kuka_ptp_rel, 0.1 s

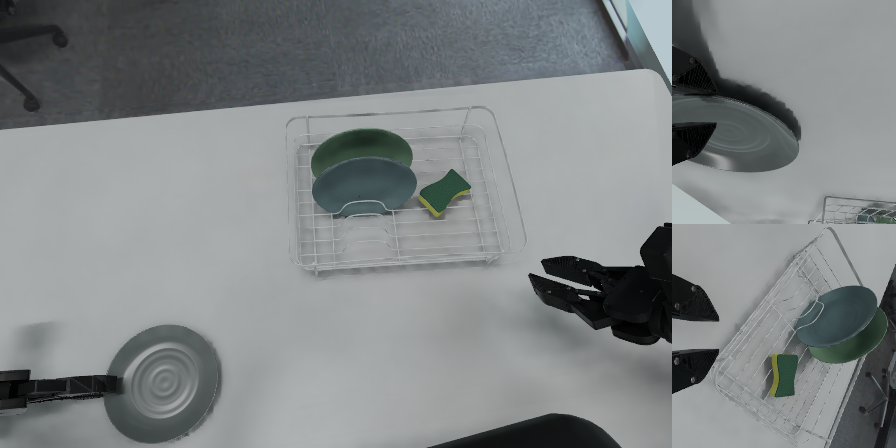R joints -5 -128 59 -146 -76 -19 -7, 313 -286 191, 58 40 -71, 57 -82 0, 27. L joints 77 119 9 -71 112 25 -67, 274 403 31, 1 -80 -60, 1 -60 80, 28. Camera 153 44 819, 41 -6 -91, -15 -99 0

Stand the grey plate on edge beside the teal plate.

R: GRIP(27.9)
L: PTP_REL {A1 0.03, A2 0.03, A3 0.01, A4 0.06, A5 0.01, A6 -0.01, A7 -0.03}
L: GRIP(28.5)
